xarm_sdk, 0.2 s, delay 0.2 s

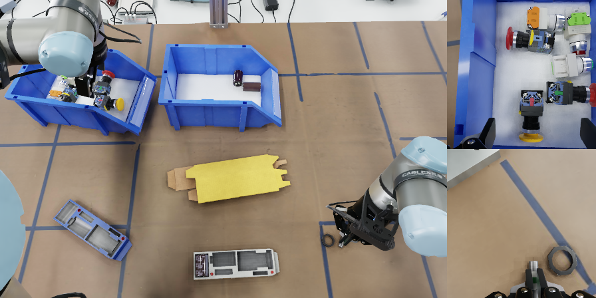R 271 -297 17, -29 19 -94, 56 83 -1, 8. L 660 330 139, 5 26 -96, 99 -16 0, 87. Camera 152 2 771, 44 -1 -90, -2 -100 0
right.set_servo_cartesian([270.9, -296.8, 17.1, -179.7, -20.3, 146.0])
right.set_gripper_position(79)
left.set_servo_cartesian([659.7, 329.7, 138.6, 179.8, -15.4, 81.1])
left.set_gripper_position(849)

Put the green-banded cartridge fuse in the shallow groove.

right.set_servo_cartesian([271.3, -297.1, 29.9, -179.6, -20.2, 146.0])
right.set_gripper_position(1)
left.set_servo_cartesian([659.9, 329.7, 138.6, 179.7, -15.4, 81.2])
